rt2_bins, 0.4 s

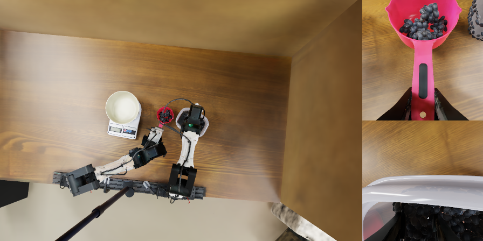R 382 -265 35, 29 16 -94, -39 -88 -27, 26. L 286 -124 39, 64 -17 -75, -28 -96 -2, 20. Camera 271 -250 1342, 7 1 -100, 10 -99 0

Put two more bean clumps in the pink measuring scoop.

0 127 128 127 128 128 127 183 128 128 128 128 128 128 255
